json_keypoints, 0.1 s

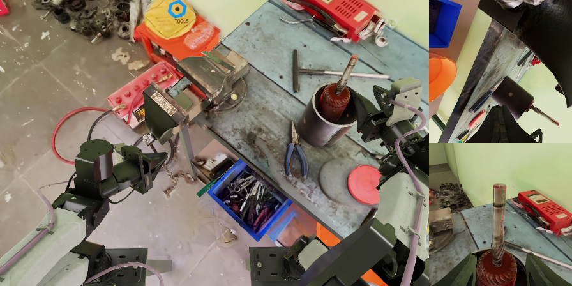R 330 -365 248, 94 29 -20, 30 -95 4, 39. L 246 83 111, 56 -65 -52, 68 0 73, 0. Camera 9 -47 816, 36 1 -93, -1 -100 -1
{"right": {"points": [218.0, -399.5, 271.3, 321.4, -336.4, 246.5, 339.5, -392.9, 249.1]}, "left": {"points": [179.3, 160.9, 173.4, 252.8, 83.2, 118.2, 239.2, 83.2, 103.6]}}

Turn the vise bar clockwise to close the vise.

{"right": {"points": [217.1, -398.5, 268.3, 319.8, -334.7, 242.7, 337.9, -391.6, 243.1]}, "left": {"points": [180.6, 160.4, 176.0, 254.0, 81.8, 121.8, 240.5, 81.9, 107.0]}}
